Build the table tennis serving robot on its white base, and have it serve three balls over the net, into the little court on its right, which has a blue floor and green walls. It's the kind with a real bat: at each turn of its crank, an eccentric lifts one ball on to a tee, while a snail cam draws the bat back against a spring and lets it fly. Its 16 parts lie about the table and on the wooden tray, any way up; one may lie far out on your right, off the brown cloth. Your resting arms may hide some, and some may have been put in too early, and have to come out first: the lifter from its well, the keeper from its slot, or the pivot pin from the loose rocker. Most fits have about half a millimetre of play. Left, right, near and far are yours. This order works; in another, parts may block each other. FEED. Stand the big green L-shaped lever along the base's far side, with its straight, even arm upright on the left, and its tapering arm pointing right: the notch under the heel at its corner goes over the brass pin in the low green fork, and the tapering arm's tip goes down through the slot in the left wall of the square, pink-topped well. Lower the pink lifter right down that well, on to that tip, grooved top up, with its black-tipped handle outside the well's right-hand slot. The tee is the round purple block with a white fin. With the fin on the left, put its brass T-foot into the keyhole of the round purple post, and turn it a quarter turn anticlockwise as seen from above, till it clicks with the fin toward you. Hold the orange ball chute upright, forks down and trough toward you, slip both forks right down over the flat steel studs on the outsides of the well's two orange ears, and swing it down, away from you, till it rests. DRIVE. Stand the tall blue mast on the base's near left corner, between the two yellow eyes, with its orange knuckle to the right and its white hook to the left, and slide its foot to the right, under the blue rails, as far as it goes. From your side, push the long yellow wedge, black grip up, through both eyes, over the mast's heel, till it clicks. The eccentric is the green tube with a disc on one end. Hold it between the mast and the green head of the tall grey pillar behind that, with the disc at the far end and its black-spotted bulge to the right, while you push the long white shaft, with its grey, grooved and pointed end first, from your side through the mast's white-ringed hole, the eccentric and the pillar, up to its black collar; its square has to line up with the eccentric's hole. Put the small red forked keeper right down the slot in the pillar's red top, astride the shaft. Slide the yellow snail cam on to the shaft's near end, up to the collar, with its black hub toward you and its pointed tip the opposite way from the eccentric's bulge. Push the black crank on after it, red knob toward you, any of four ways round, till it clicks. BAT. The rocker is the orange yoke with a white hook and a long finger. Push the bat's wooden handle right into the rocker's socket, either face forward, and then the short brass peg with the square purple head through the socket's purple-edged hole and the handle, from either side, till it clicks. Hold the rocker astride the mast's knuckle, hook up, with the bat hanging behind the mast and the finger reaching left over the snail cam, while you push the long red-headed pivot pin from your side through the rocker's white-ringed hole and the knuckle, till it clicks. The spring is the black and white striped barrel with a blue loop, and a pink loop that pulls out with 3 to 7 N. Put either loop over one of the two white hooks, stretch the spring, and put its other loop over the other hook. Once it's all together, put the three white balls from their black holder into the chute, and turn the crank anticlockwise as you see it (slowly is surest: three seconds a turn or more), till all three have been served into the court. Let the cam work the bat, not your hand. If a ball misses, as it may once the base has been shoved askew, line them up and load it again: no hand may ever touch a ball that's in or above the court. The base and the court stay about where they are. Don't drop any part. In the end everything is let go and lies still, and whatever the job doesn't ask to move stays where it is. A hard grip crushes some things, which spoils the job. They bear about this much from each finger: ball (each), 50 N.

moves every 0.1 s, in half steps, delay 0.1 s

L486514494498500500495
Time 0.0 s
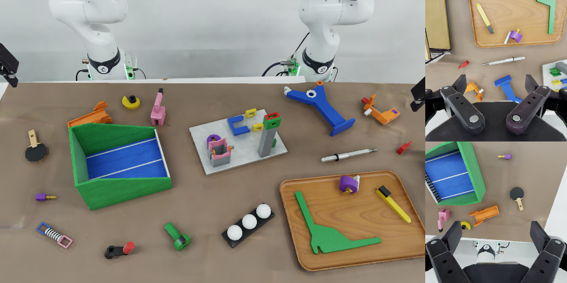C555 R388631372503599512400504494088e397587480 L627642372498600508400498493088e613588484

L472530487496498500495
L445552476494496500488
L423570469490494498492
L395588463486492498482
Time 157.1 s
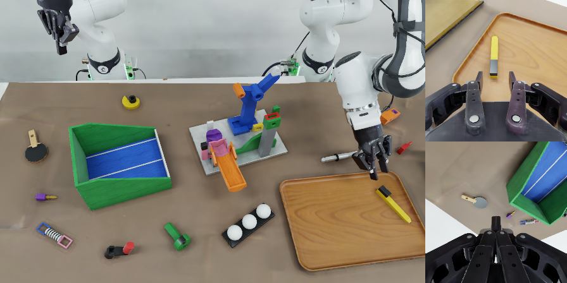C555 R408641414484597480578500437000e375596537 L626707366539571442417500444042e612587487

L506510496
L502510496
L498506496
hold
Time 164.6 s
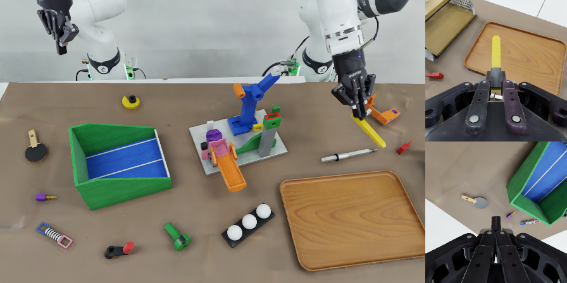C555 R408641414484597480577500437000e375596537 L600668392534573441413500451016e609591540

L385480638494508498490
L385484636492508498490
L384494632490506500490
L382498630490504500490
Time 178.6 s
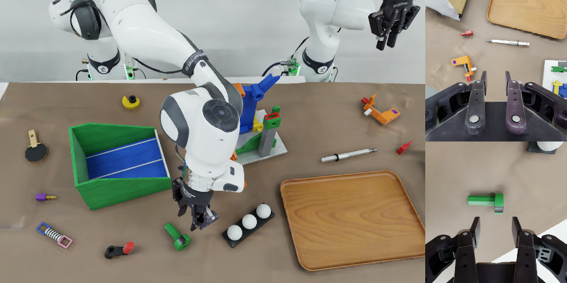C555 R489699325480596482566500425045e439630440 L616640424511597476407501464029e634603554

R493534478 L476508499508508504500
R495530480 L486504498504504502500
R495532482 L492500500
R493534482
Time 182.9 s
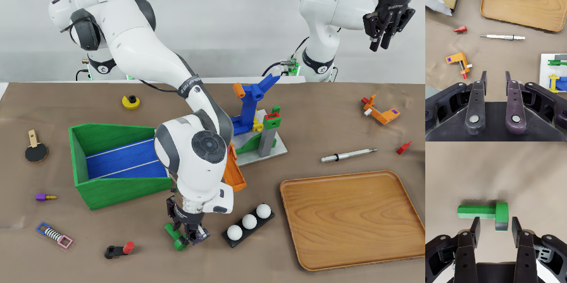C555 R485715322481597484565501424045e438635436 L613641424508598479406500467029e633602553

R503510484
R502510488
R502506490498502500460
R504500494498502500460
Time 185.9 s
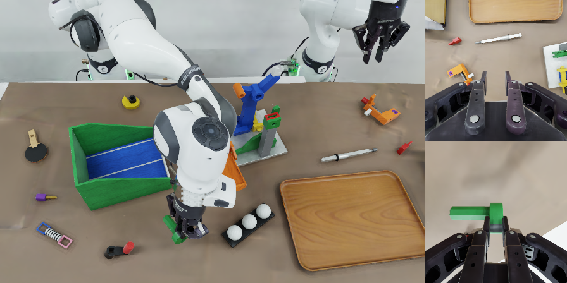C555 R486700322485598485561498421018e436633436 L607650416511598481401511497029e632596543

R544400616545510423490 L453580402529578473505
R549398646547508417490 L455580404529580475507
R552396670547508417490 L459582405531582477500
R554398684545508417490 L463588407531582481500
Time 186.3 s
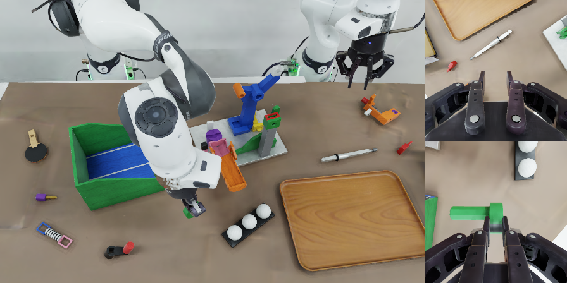C555 R494684336523597507553494416018e426619440 L599663405515598488411519541036e629589526

R554404686543510419490 L465594411531582483500
R550412684541514421490 L469604417533582485500
R546416678539516423490 L469614423532580489500
R543420667536518427490 L472626433532574493500
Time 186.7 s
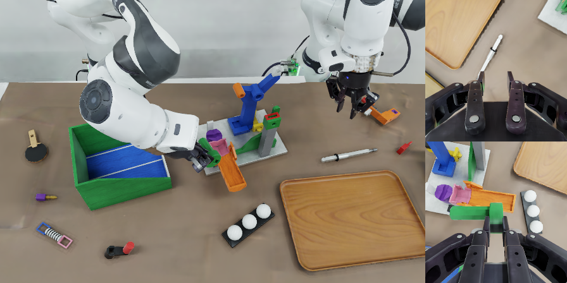C555 R504668363559576528547496412018e415603452 L596679394519598495440516578036e621585508

R539424659534520429490 L474634443530568497500
R533432641530522435490 L483628457526554499500
R528438627528522441490 L491620470522542501500
R517448601522520449490 L497598480514524500500
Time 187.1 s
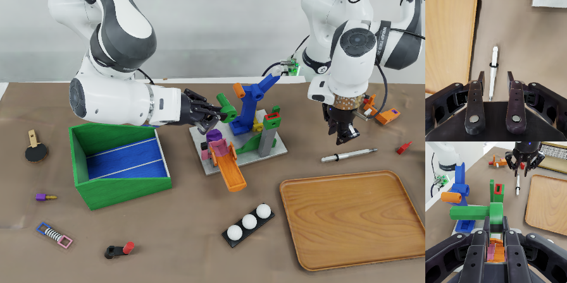C555 R512656385582545535539500408018e410593466 L594699389520598502469504595036e611585494

R511454580519518455490 L500580486508510500500
R500470546511514468490 L498550492
R495482520505512480490 L496528496
R494486500498512488490 L494512498
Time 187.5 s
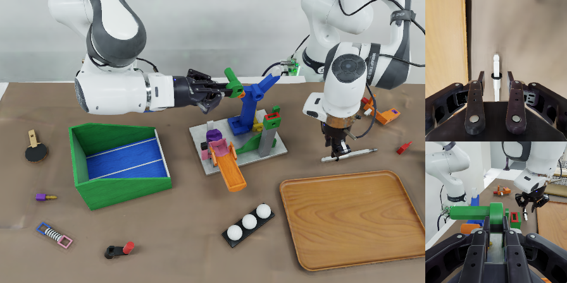C555 R514652396589530536536503407018e409589473 L595708388522598503475502597036e606587488

R496486492498510488490 L492506498
R496486492496510490490 L494504496
R496488492496510490490 L496504496
R496490494498508492490 L498504496
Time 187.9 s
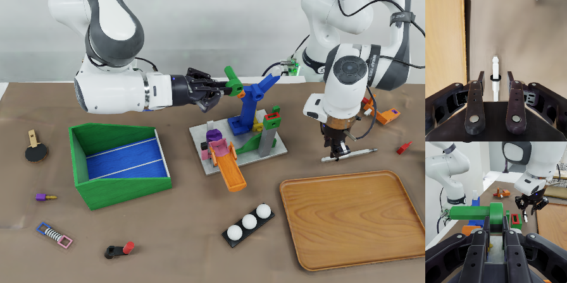C555 R513651395590527534535502406018e408589475 L594709388520598504474501596036e605587487

R496494496498506496490 L498502496
R500498496 L498502496
L496500496
R504502496 L496498496
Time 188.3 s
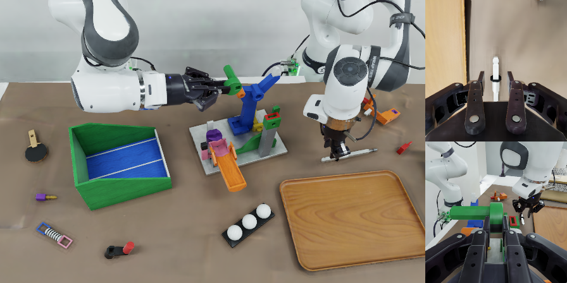C555 R513650395591526532533501406018e408588476 L594709387520598504473501596036e605587487

R504502496
hold
hold
hold
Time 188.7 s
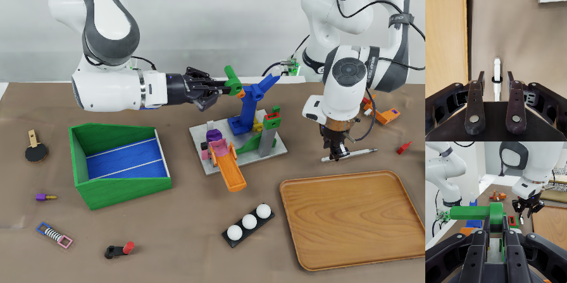C555 R513651395591526531532501405018e408588476 L594709387520598505474501596036e604587486

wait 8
L504514502
L506528502
L510544504
L512558504
L512560504
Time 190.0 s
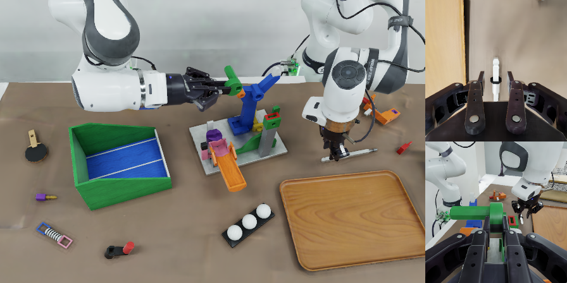C555 R513651395591526531532501405018e408588476 L595712388521598505473500596036e603588485

L512558502
L512546500
L510538500
L508524500
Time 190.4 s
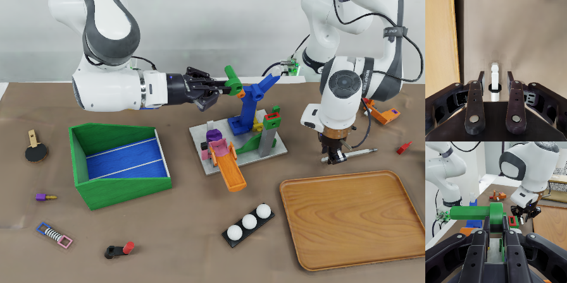C555 R513651395591526531532501405018e408588476 L596719388521598506473500596036e601589482

L506516500
L504510500
L502510500
L502510500
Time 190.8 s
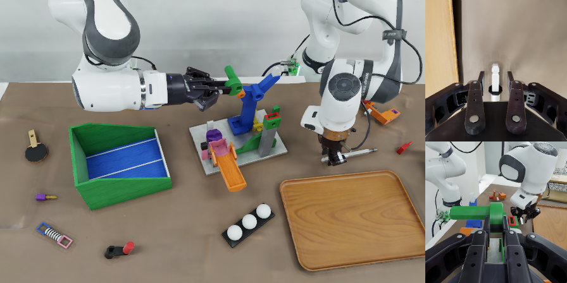C555 R513650395591526531532501405018e408588476 L596720388521598505473500596036e601589482

L502508500
L500506502
hold
L496500500500500502463
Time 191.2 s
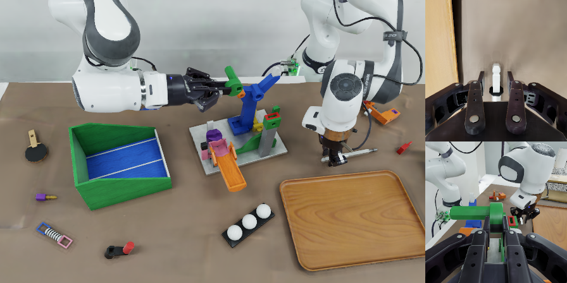C555 R513651394591526531532501405018e408588476 L597721388520598505473501596036e601589481

L498498500500500502463
L500498500500500500465
L500498500500500500481
L500498500500500500488
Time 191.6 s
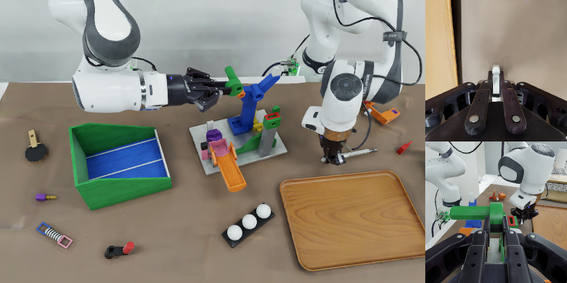C555 R513651394591526531532501405018e408588475 L597721388520598505473501596011e601589482

L500498500500500500488
L500498500500500500488
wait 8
R514508500 L500478500
R530516499 L500456500
R554526498 L500418502
R572532496 L502386504500502500490
R586542495 L493354522500518498490
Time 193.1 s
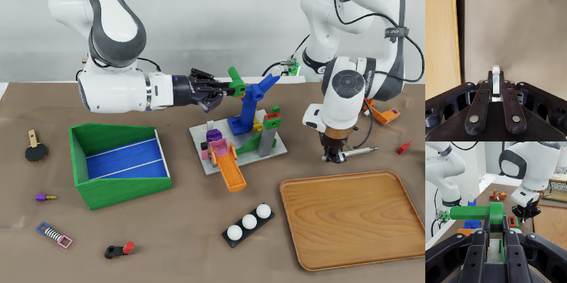C555 R518653395591527532533501406018e410589474 L595715388518598505473500596011e604588486

R594548493 L487336538498534496490
R572558490 L468338571496550494490
R550564488500502494490 L455348597496558494490
R527560485498502492490 L440370622494562494490
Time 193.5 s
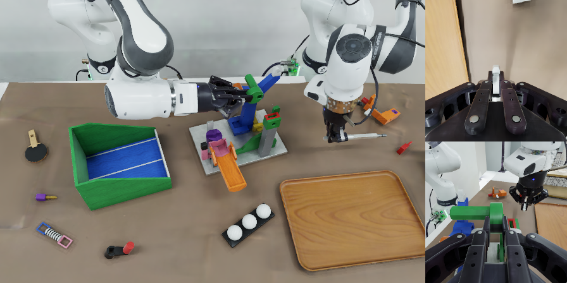C555 R529662397590528533533503406018e413592468 L589691394519598502493499600011e613585499

R513554484496504492490 L434390636494564494490
R508532486496504494490 L429410646494564494490
R508512490496504494490 L429422648494566494490
R508498492496502494490 L429432648492566492490
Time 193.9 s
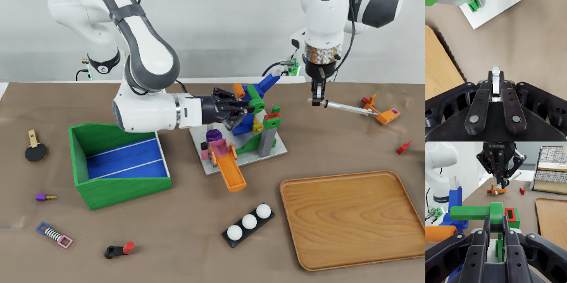C555 R530670395591527533533504406018e414595463 L575675415519598495526500597011e625586517

R508494494494502494490 L427440648492564494490
R506494494494502494490 L423450650492564494490
R506496496494502494490 L419456651494564496490
R506498496 L415466653496564498490
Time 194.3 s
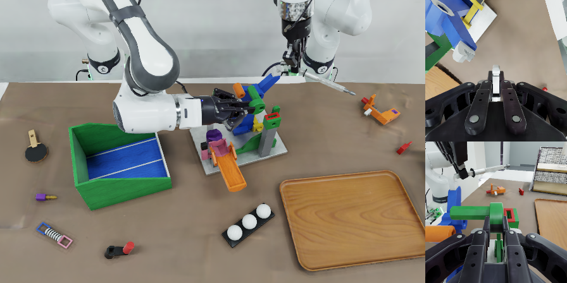C555 R530669395591526532533502406018e414595463 L561666437519597486557501582011e636591526

L413474655498564498490
L415486651498562500490
L417494645498562498490
L428510630500556498490
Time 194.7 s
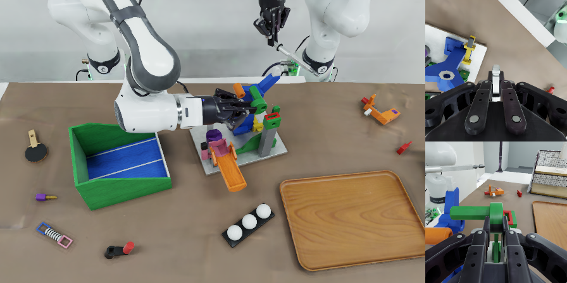C555 R531669395592525531532500405018e414595463 L546663460514597479581501559011e643594528

R496500500 L436520614500552498490
L451532588500542500490
L458540569500536502490
L473532541502524502490
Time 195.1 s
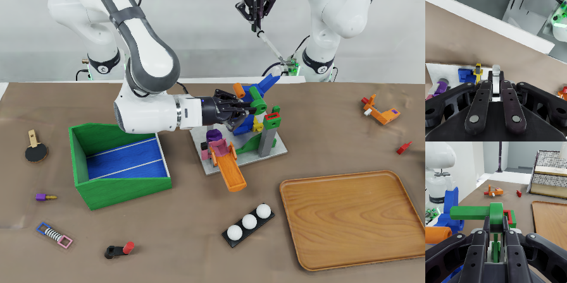C555 R531669394592525531532500405018e414595463 L537666476510596475593500538011e645594525

L485522522502514502490
L492510508502506500490
L494504504
L494502504
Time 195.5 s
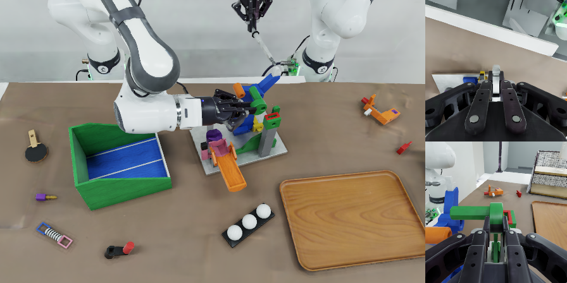C555 R531669394592525531532500405018e414595463 L536669478509596475595500533011e646594524

L494502504
L494502504
L494502504
L496502502
hold
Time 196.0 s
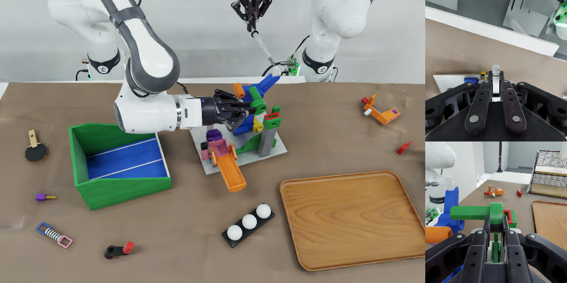C555 R531669394592525531532500405018e414595463 L535669479508596475595500532011e646594524

hold
hold
hold
hold
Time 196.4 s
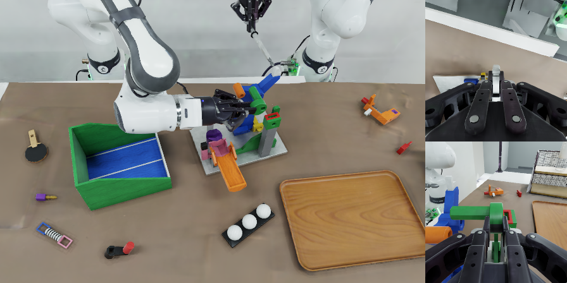C555 R531669394592525531532500405018e414595463 L535669479508597476595500532011e645594523

hold
R502502502
R506508504502498500490
R508508504
R508506502
R506506500
R506506498
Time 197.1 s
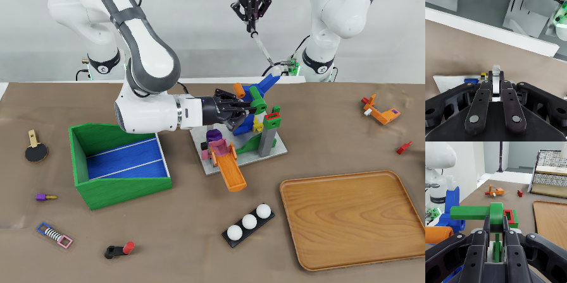C555 R531669395591525532532501405018e414595463 L535669479508597476595500532011e645594523

R506506498
R506506498
R506506498
R506504498
R504502498
R504498496
R504496496
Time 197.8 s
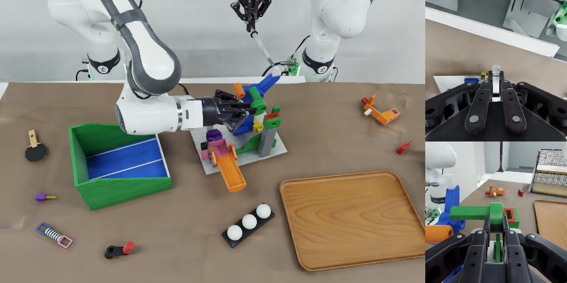C555 R531670395591525532533501405018e414595462 L535669479508597476595500532011e645594523

R504496496
hold
hold
hold
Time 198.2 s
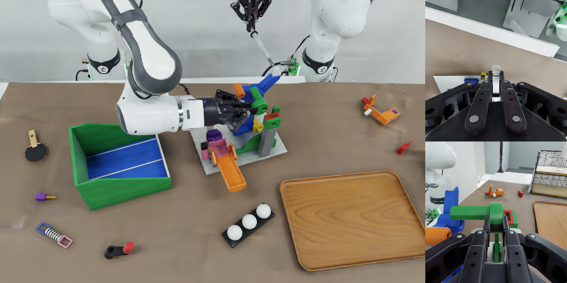C555 R532670395592525532533501406018e414596462 L535669479508597476595500532011e645594523

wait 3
R498504502
R498504502
R500508502
R502510504
R502510504
R504510502
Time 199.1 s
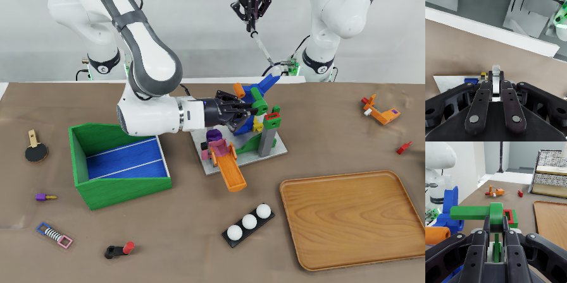C555 R532671395591525532533501406018e415596461 L535669479508597476595500532011e645594523

R504512500
R506514498
R506514496
R506514496
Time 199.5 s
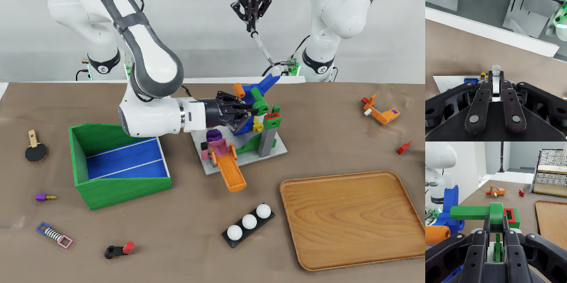C555 R533672396591524533533502406018e415596461 L535669479508597476595500532011e645594523

R506512496
R506512496
R506512496
R506512496
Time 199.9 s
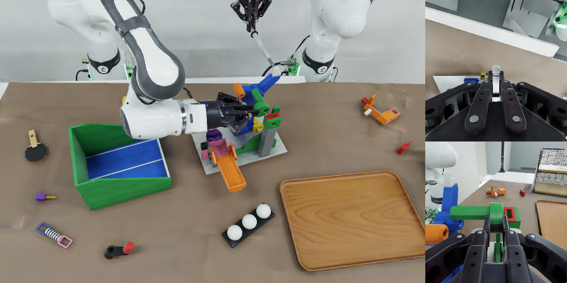C555 R534673396591524533534502406018e415597460 L535669479508597476595500532011e645594523

R508516496
R510518496
R512520496
R512522496
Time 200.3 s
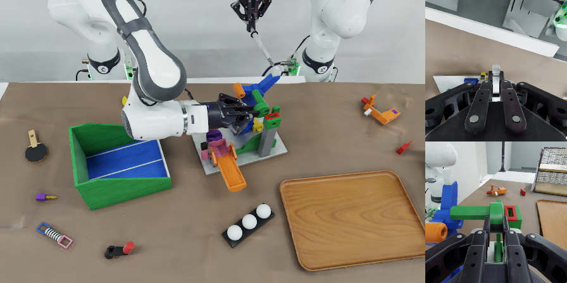C555 R534674396591524534534502406018e416597459 L535669479508597476595500532011e645594523

R512522496
R514528498
R500500500500500500490
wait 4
R496494500
R492488500
R490482498
R486476498
R482474495498502502490
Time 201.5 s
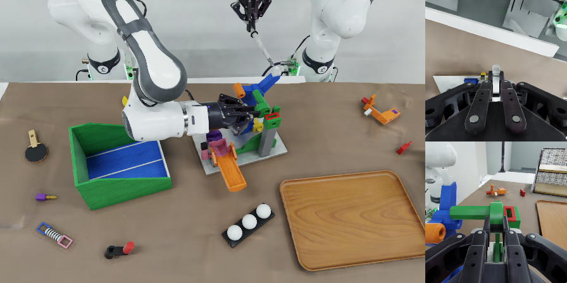C555 R534673395591523534534502406018e416598459 L535669479508597476595500532011e645594523

R480472495496504506490
R480476499498504506490
R482480501498504506490
R482486501500504506490
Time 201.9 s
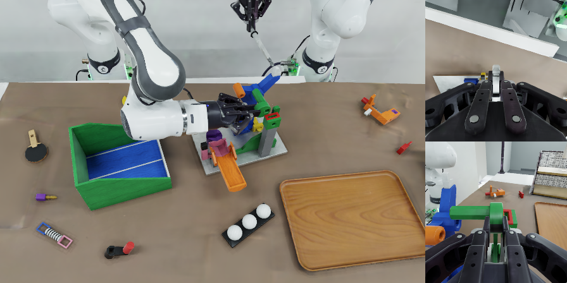C555 R534672395591523533534500406018e416597459 L535669479508597476595500532011e645594523

R482490501500504506490
R482490501500504506490
R482490501500504506490
R482492501500504506490
R486496504500504506490
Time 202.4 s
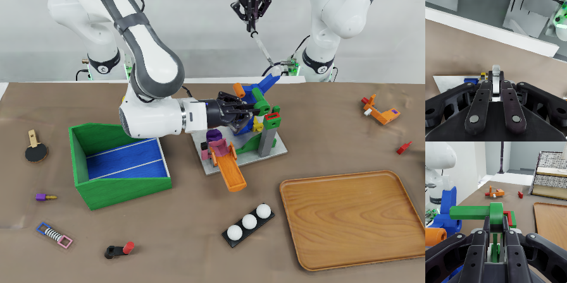C555 R533669394592524532533500406018e415596461 L535669479508597476595500532011e645594523

R492504508
R498508510
R502510508
R504508504
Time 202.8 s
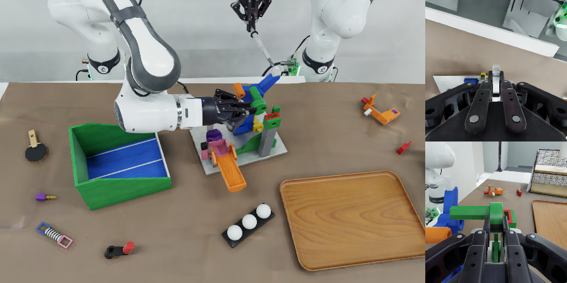C555 R531669395591526531532501405018e414595463 L535669479508597476595500532011e645594523

R506504500
R506502498
R506500498
R504500496
R504500496
R504500496
R504500496
R504500496
R504500496
R504500496
R502500496
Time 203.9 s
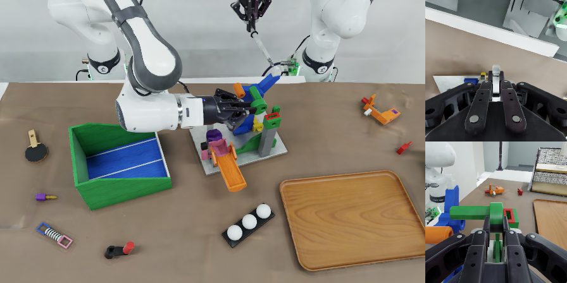C555 R531670395591527531532501405018e414595463 L535669479508597476595500532011e645594523

R502502496
R502502498
R502504498
hold
hold
